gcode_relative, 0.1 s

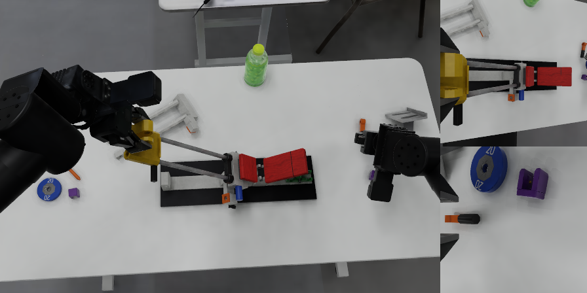R 567 -387 58, 50 -8 -86, 18 98 1, 37. L 497 154 324, 0 -43 -90, -100 1 0, 43. Camera 154 25 1107, 37 -2 -93, -6 -100 0

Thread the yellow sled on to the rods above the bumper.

T1 G91 G1 X0.0 Y0.0 Z0.0 A0.0 B0.0 C0.0 S37.1
T2 G91 G1 X-0.1 Y-8.5 Z-7.7 A0.0 B0.0 C0.0 S0.0
